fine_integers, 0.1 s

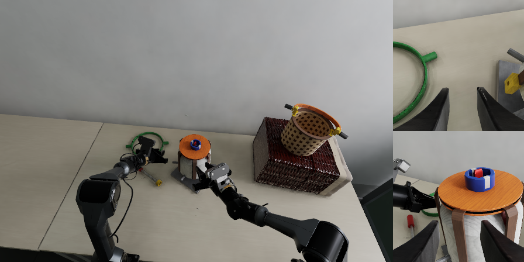R 329 17 242, 80 55 -23, 54 -83 -12, 38. L 471 225 125, 74 -37 -57, -36 -92 13, 26. Camera -111 36 962, 66 2 -75, 6 -100 3
32924,1723,24188,-21032,-5196,-16049,3817,47095,22525,12542,25246,-3830,12743,2617

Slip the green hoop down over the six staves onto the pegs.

31422,-1510,27753,-20513,-6850,-15548,3838,50329,28147,9786,27961,1674,12311,2334
